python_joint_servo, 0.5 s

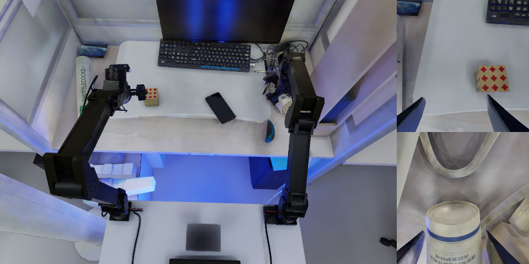R joints -3 146 137 -79 8 -34, 492 -346 38, -3 -16 -99, 52 -84 12, 74. L joints -2 81 65 -28 -7 -6, 409 294 181, 68 7 -73, 10 -100 -1, 77. Camera -140 25 930, 46 0 -89, 2 -100 1
right.servo_j([-0.049, 2.542, 2.385, -1.381, 0.143, -0.595])
right.gripper.move(0.074)
left.servo_j([-0.038, 1.412, 1.135, -0.490, -0.121, -0.099])
left.gripper.move(0.077)

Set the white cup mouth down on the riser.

right.servo_j([-0.051, 2.543, 2.388, -1.386, 0.143, -0.594])
right.gripper.move(0.066)
left.gripper.move(0.078)
